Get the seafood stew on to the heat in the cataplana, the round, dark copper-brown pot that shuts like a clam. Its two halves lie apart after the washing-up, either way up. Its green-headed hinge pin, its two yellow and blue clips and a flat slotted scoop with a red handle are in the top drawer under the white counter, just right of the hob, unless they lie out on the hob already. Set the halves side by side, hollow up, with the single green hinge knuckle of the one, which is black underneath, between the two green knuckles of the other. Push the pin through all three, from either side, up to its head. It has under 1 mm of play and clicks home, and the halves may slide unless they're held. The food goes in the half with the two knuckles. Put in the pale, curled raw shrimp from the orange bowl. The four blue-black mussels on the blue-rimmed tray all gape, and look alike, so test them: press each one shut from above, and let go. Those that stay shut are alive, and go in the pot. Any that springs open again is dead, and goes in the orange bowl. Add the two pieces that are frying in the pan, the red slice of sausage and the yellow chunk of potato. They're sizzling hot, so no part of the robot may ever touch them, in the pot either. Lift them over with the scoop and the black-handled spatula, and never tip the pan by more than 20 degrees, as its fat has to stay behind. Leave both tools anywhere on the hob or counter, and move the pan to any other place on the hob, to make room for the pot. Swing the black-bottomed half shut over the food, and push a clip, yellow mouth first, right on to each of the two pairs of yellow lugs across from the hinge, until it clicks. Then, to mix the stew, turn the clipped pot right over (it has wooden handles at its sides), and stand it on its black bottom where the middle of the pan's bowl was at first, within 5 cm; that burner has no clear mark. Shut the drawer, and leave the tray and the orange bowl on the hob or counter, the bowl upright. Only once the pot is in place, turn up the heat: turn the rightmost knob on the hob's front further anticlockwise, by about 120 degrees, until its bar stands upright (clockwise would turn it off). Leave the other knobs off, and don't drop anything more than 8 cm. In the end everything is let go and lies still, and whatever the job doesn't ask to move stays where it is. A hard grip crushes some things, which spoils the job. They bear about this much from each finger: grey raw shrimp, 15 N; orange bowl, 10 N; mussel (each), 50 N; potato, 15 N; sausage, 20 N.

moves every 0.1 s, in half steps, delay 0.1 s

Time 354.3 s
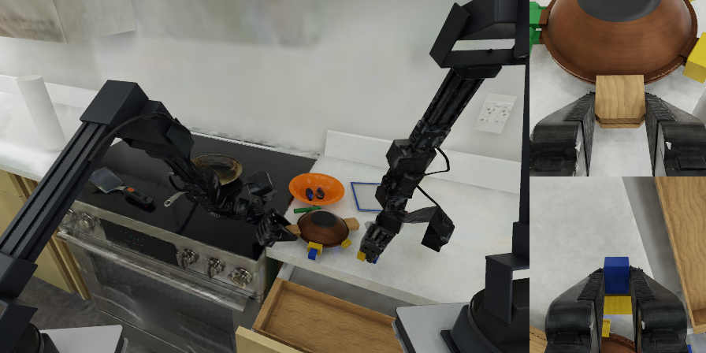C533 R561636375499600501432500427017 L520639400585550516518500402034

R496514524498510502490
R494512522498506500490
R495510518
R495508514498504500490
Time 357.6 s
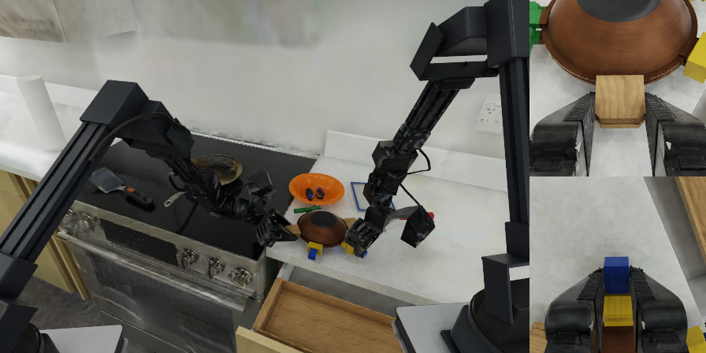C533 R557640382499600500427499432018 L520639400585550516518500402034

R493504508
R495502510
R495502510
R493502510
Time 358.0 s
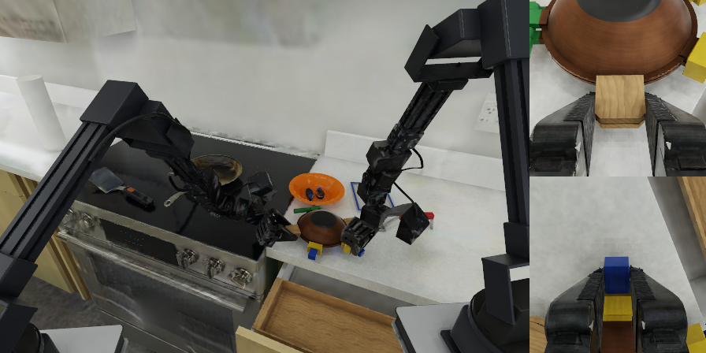C533 R556640383500600499427500432018 L520639400585550516518500402034

R491498511
R489496513
R485498517
R487498515
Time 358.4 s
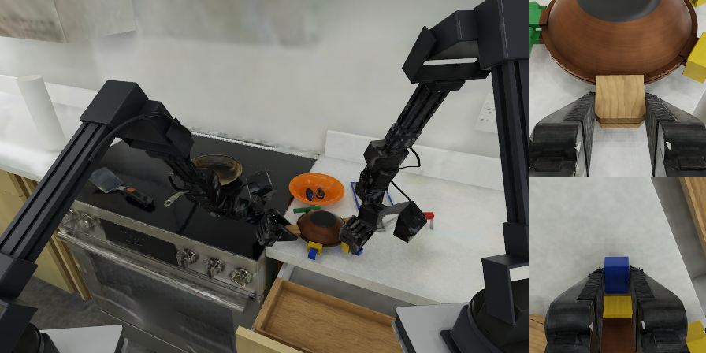C533 R555640384500600499427499432018 L520640401585550516519500402034

R485498513
R487498513 L502498498
R487500513 L502498498
R491498509
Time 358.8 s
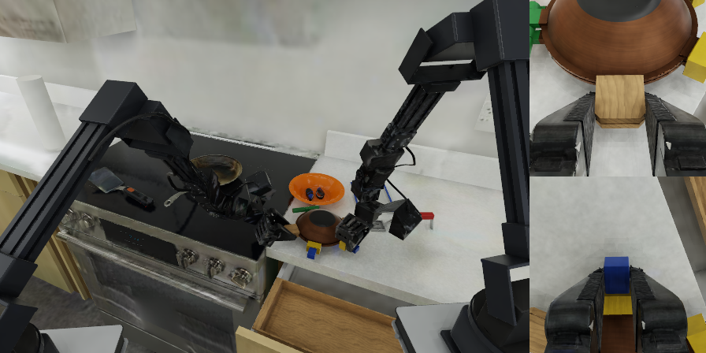C533 R554640386501600498427499432018 L520640401585550517519500402034

R491498507 L502498498
R491498507 L504496500
R491498507 L502498498
R491498507
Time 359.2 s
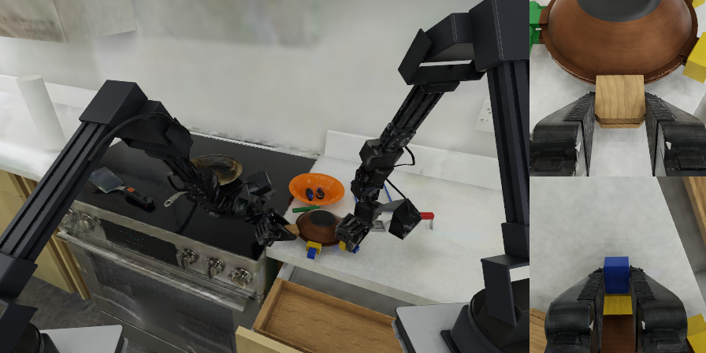C533 R554640386501600498427499432018 L519640401585550517519500402034

R493498508
R496498506 L504498498
R496498504 L504498494
R496500502 L506498496
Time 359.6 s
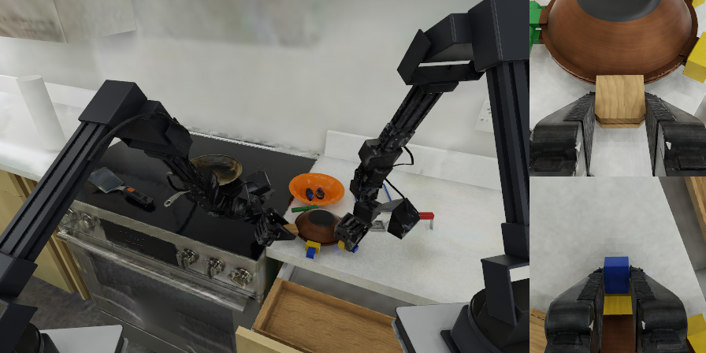C533 R553640387500600499427500432019 L519640401585550517520500402034

R496498504 L506498496
L506498496
R498498504 L504500496
L504500496
L504498494
L506498496
R498500500500500502522 L506498496
R498498502500500502522 L506498496
R500500498500500500517 L506498496
R506500498 L506498494
R508500501 L504500494
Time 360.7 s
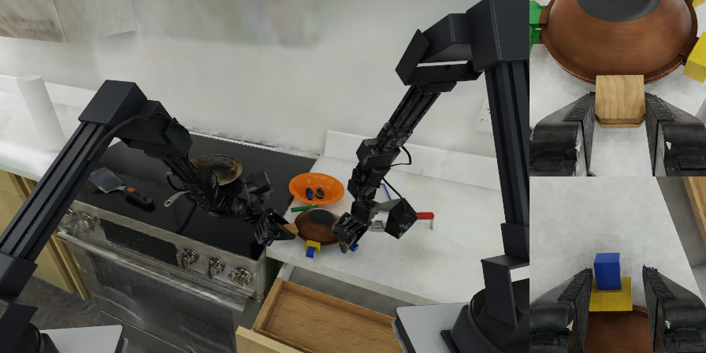C533 R552640387500600499427499432038 L519640402585550517520500402034

R508500501 L504500494
R508500501 L504498496
R506500498 L504498496
R506500498 L504500494
R506500498 L504498496
R504500498 L504498496
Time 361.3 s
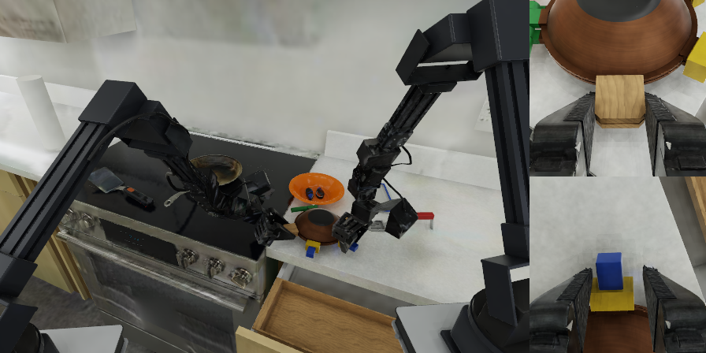C533 R552640387500600499427500432038 L519640402585550517520500402034

R509472493
R511442489
R511418493
R513444487 L485502513498494500490
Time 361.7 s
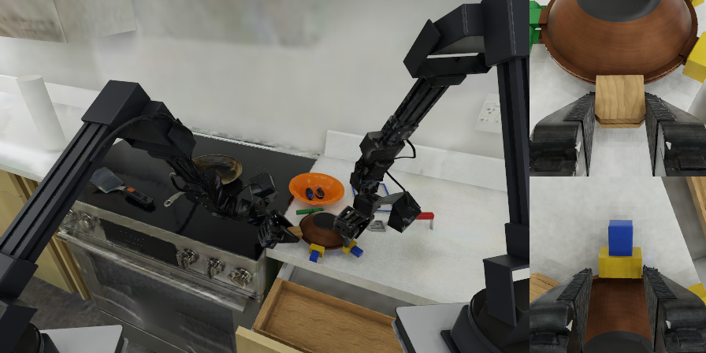C533 R553630387500600501427500432038 L524640397585551512514500401034

R513456485494492504500 L470502530498488500490
R513460485491484507500 L470500530500488498490
R517454487493482510500 L471484514500490500490
R519452489493482512500 L476468492500494500490
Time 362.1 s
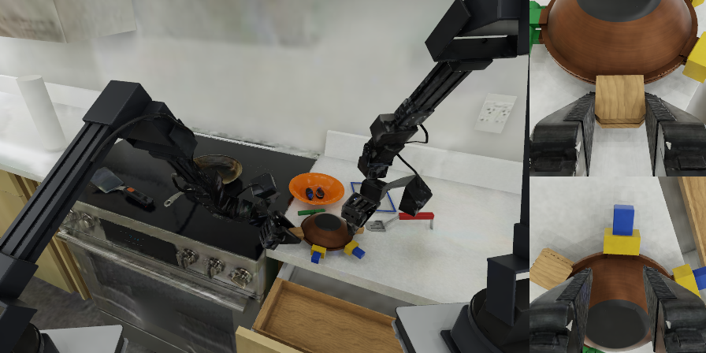C533 R555622386496600499435496424038 L520640398585551515518499402034

R517450489493482514500 L485444483
R517450489495482516500 L493422487
R517450493497482516500 L494408496508502495490
R514448495499482516500 L492404497513506493490
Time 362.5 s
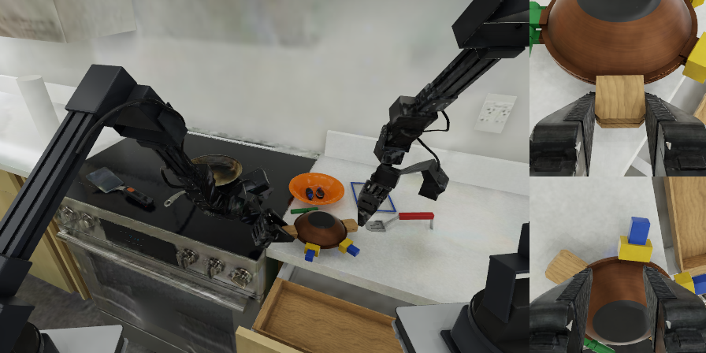C533 R558614384487599495446489417038 L517630394585551515518500402034

R510448495501480518500 L488408495521512489490
R510444499503480520500 L482414493529518488490
R508442501505480520500 L480414493533520484490
R506442500507480521500 L478414492533520482490
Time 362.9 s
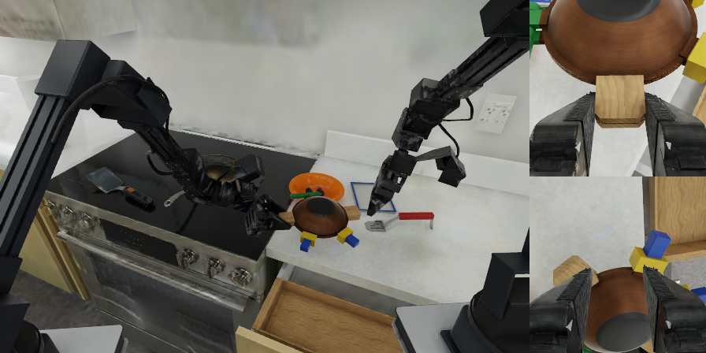C533 R559606383478597495458486410038 L514620392588545514509512401034

R502444502509478521500 L479416488533518482490
R500448504508476523500 L479416490535516483490
R500452504508476523500 L477416490537516483490
R498454504510476523500 L477416488537514483490
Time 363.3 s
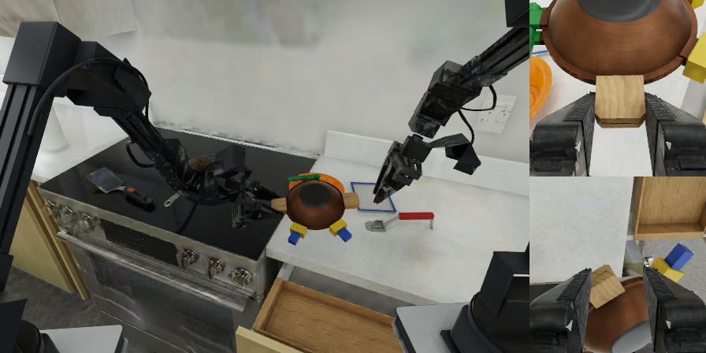C533 R559596383465594495477487404038 L509606390594533512500536407034

R498454506512474523500 L477418488537514481490
R496452504512474525500 L477420488537512481490
R496450506514474525500 L477422486537512481490
R494450506516472525500 L477420486539510481490
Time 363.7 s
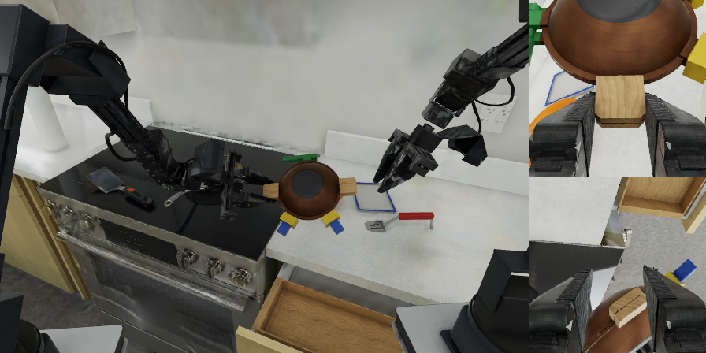C533 R558590383455589495494492401038 L505596388597522511497555417034

R492450505518472527500 L475420486539510481490
R492448505520472528500 L475424486539508483490
R492450505522472528500 L475426488539506483490
R491450507524472526500 L475428486537506483490
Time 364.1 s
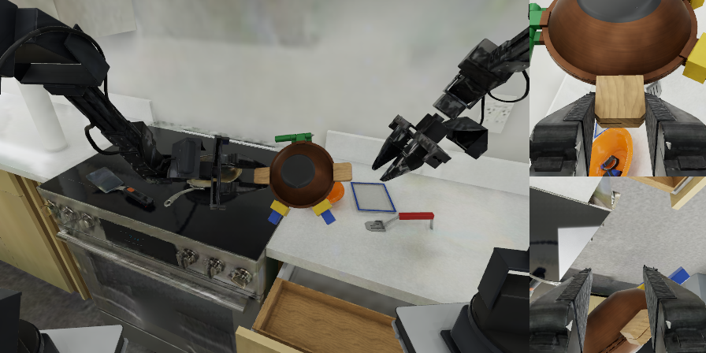C533 R557582383442582496513504401038 L501584386599510510499575434034

R490452505524474526500 L475430484537506481490
R488452505524474528500 L475432486537504481490
R490454505524474528500 L475434486537504483490
R490456505524474528500 L477434486537502483490
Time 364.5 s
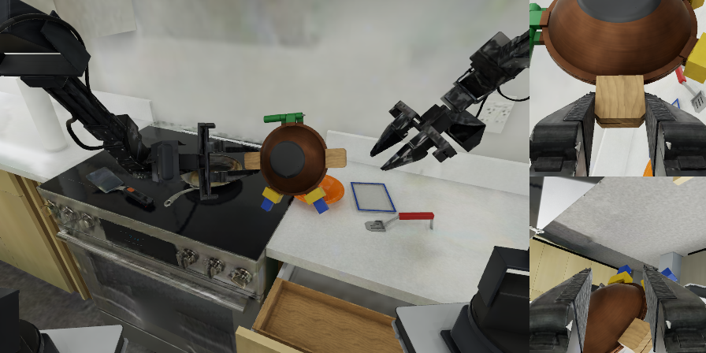C533 R554573382430571496530524408038 L496572383600497507506590458034

R488460505526474528500 L477436486539502483490
R488464505524474528500 L477436486537502483490
R488466505526474528500 L475438488537502483490
R486464505526474528500 L475440486537500483490
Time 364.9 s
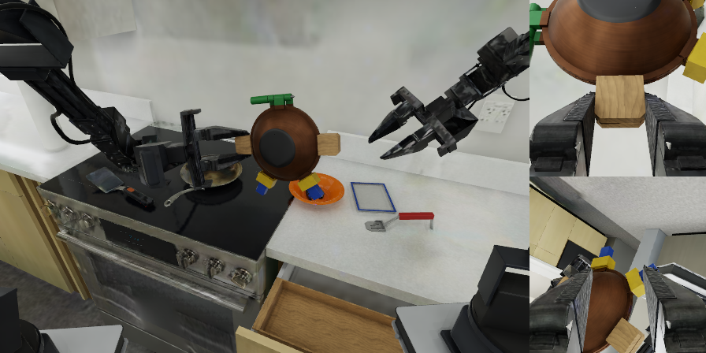C533 R552567382421561494540543419038 L492561381599486504514597483034

R484464505526476528500 L485460491523500488490
R482462505528476528500 L492480495507500492490
R480462505528476528500 L498492500
R478464502528476528500 L498496500
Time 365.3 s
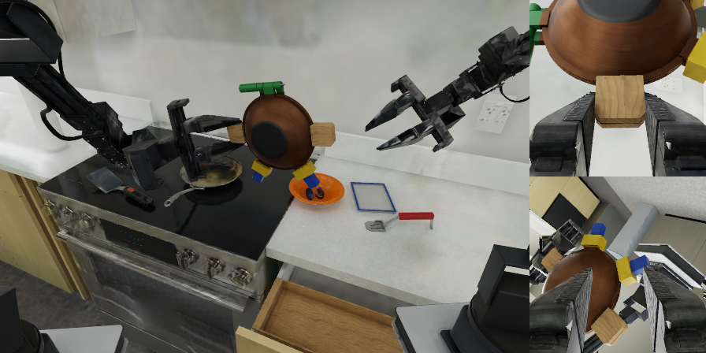C533 R549562382415551491543560433038 L490558380598483502518598490034

R476466504528474528500 L498496502
R472468502528474528500 L498496502
R470470500528474530500 L498496502
R470472500528474532500
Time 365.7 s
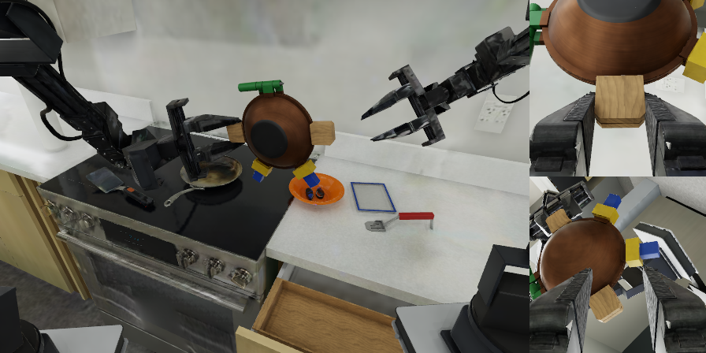C533 R545557381409539485541578453038 L490558380598482503519598490034

R470472500528474532500
R470472500528474532500
R478480502519482521500
R480480501517486521500
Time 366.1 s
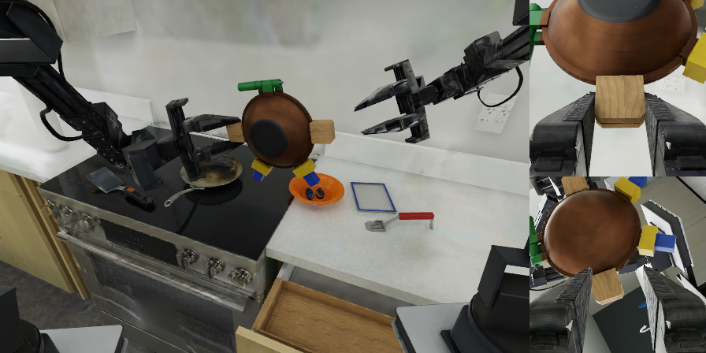C533 R541553381407529478535588468038 L490558380598482503519598489034

R482482503519486521500
R482482503519486521500
R486486501513490517500
R486486501513490517500
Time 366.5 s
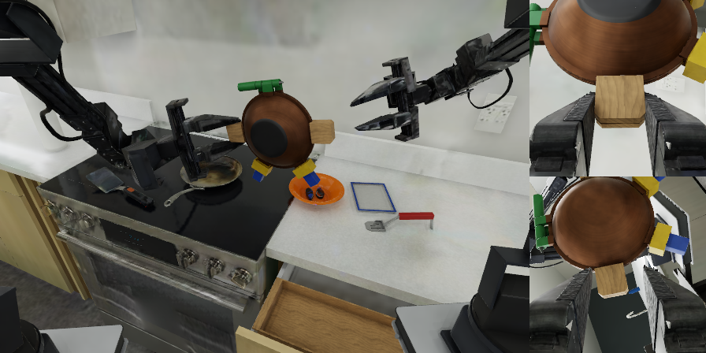C533 R539551380406523475528593478038 L490558380598482503519598489034

R486484501515488517500
R484484503517488519500
R484484501517488519500
R488488501511492515500
